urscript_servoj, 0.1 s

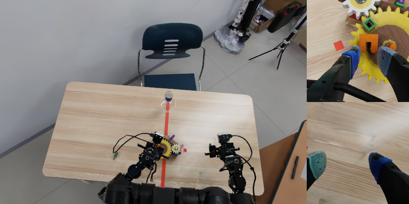R joints -13 43 5 101 41 9 -46, 299 -251 151, 62 16 -77, 24 -97 0, 50. L joints -4 -20 40 105 -15 23 60, 270 48 109, 52 -18 -84, -32 -95 0, 21. Camera -28 50 1249, 44 3 -90, 9 -100 1
servoj([-0.2348, 0.7495, 0.0836, 1.7639, 0.7242, 0.1639, -0.8053]) # right
rq_move(120) # right
servoj([-0.0741, -0.3444, 0.6951, 1.8326, -0.2609, 0.3956, 1.0558]) # left
rq_move(197) # left

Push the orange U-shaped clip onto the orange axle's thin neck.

rq_move(118) # right
servoj([-0.0706, -0.3173, 0.7210, 1.8181, -0.2314, 0.4248, 1.0702]) # left
rq_move(255) # left
